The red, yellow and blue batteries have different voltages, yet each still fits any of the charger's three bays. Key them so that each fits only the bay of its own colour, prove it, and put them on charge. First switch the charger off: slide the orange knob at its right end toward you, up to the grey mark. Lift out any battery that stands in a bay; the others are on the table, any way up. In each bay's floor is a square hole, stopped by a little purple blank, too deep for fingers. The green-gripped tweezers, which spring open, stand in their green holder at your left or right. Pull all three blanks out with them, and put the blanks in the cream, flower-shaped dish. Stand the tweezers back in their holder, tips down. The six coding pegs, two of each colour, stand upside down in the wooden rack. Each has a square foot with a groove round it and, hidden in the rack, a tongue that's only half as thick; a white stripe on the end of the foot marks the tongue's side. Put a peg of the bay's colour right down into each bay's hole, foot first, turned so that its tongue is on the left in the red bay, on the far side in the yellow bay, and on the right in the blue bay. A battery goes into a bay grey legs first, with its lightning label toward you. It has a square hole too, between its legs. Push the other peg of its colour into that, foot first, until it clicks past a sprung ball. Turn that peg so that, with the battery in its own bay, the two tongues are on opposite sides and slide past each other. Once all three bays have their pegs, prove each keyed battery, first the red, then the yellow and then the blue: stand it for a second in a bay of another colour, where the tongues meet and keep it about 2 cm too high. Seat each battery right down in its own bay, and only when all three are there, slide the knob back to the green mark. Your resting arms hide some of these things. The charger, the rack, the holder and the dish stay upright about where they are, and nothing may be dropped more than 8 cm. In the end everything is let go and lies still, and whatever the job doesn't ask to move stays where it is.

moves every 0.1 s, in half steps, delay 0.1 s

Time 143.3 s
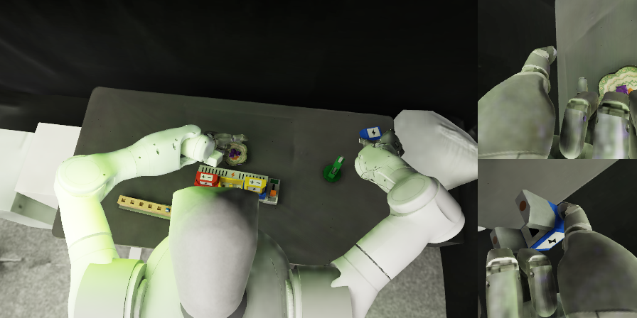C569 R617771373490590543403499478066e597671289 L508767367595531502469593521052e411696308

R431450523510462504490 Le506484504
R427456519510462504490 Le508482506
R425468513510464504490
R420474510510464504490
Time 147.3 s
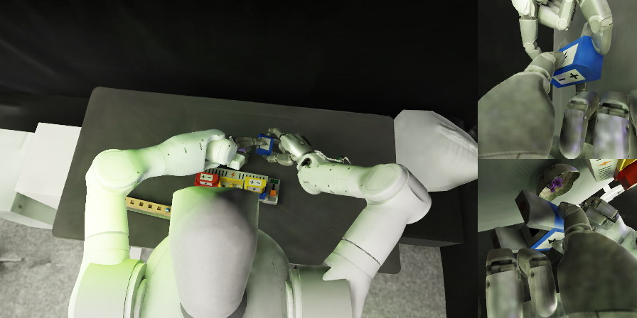C569 R530775365438575523481513403066e588681300 L524773367595529504470593520029e428698313

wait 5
R498500500500500500526
R498500500500500500526
R500500500500500500519
L504500496
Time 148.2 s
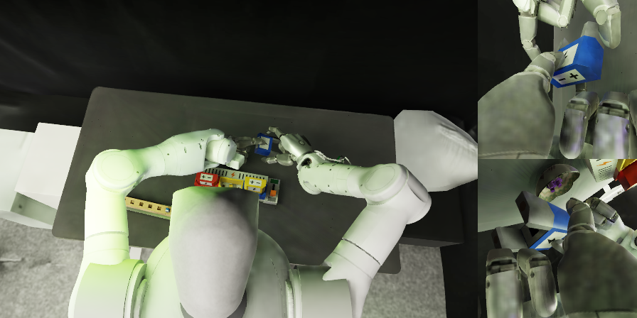C569 R530775365438575523481513403086e588681300 L523773368595530504470593520029e428698313

L504500498
hold
hold
L494508500
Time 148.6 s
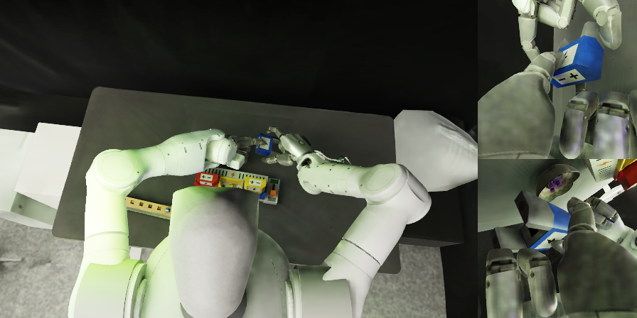C569 R530775365438575523481513403087e588681300 L523773367595530504470593520029e428697313

L486516505
L448502510517520517490
L414484512535542532490
Re514510489 L403476518540546534490
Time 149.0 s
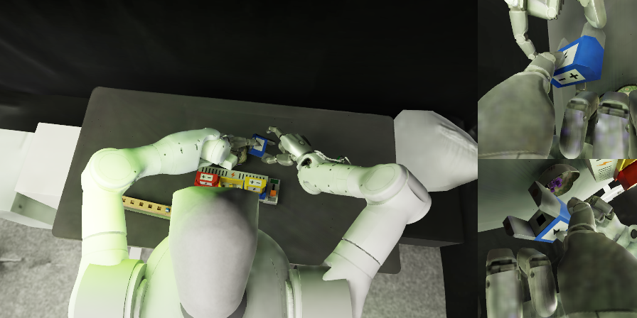C569 R530775365438575523481513403087e588681300 L516774368592538496465588532029e425694313

Re518512489 L405480516538546534490
L405484516540548536490
L405488516540546536490
R520474493 L407494514538546534490
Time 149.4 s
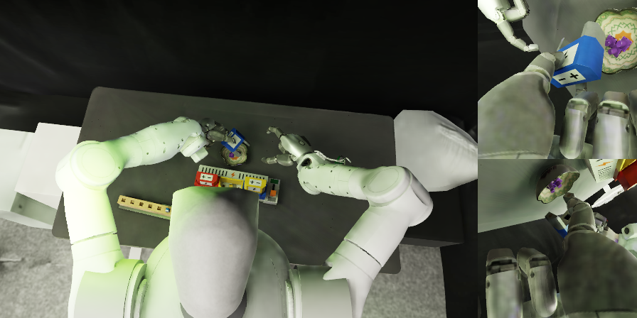C569 R530775365438575523481513403087e590682298 L494771371573566481463562569029e420680311

R539450486 L407500514538548534490
R557446473500496500500 L405508514540546534490
R566450459498492498500e563468425 L405514514540546534490
R568452455496492498500e562472417 L407518514538548534490
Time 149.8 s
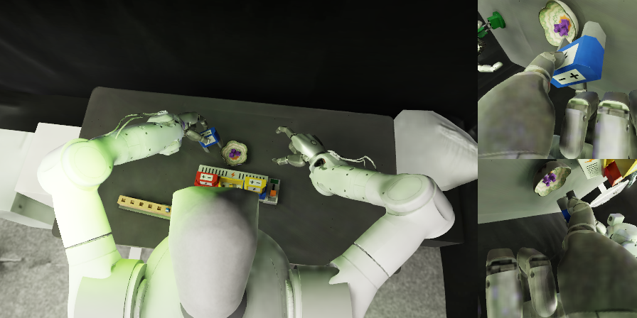C569 R539766360438575520484513402087e597675290 L473772374545588482481529594029e417672309

R570450457498492498500 L407520514538548536490
R568450455498490498500 L429530513529534527490
R568450455498492498500 L452538508521524517490
R537472476 L478524503510512510490
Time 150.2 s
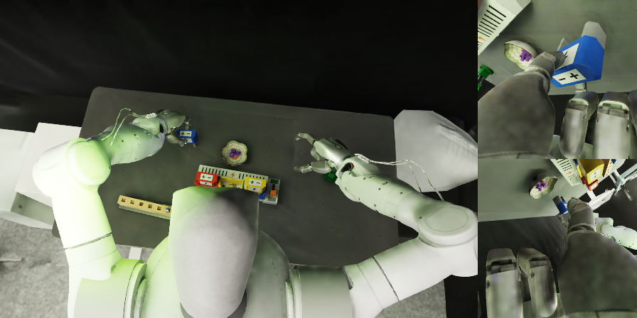C569 R553757351437577514490510401087e607669274 L457777377521598494506505600029e417670308

R506494498e513512479 L496506502
Re508514490
hold
hold
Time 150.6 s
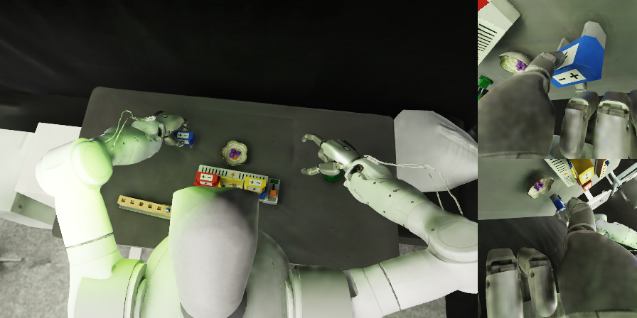C569 R558753348437577513491510401087e610669267 L454780377517599497511501599029e418672309

hold
hold
hold
hold
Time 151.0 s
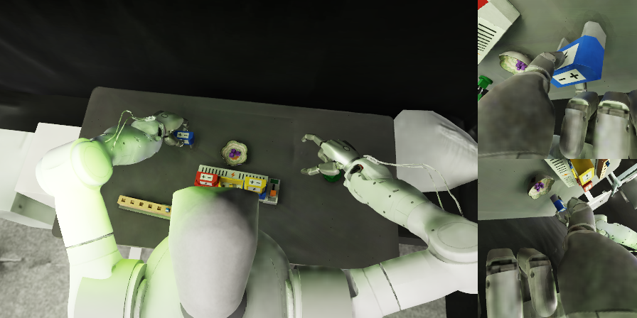C569 R558753348438577513491510401087e610669267 L454780377517599498511501599029e418672309

hold
L500506500
L500514498
L500516498498500498490
L500516500
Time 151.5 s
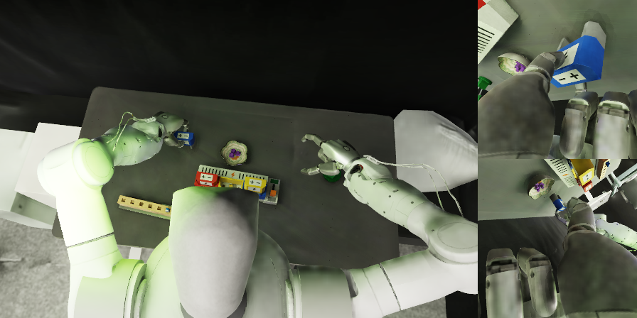C569 R558753348438577513491510401087e610669267 L454782377517598497511501599029e418673309

L500510498
hold
hold
hold
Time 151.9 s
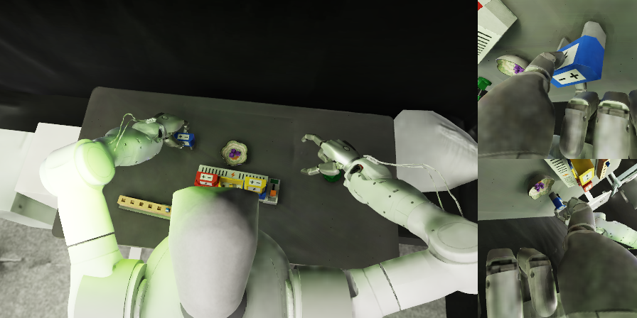C569 R558753348438577513491510401087e610669266 L454783377518598497511501599029e418675310

L500498500498500500531
L500498500500500500531
L500500500500500500524
hold
hold
